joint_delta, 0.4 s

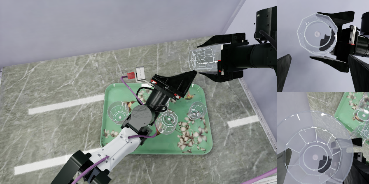R joints -7 98 105 -62 -18 88, 428 -264 292, 58 25 -78, -81 4 -59, 76. L joints -51 135 89 71 -4 -75, 398 -205 272, 63 -65 42, -45 13 88, 85. Camera 153 2 743, 41 -9 -91, -20 -98 1

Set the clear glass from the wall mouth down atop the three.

R500500500500500500459 L504524575421523493501
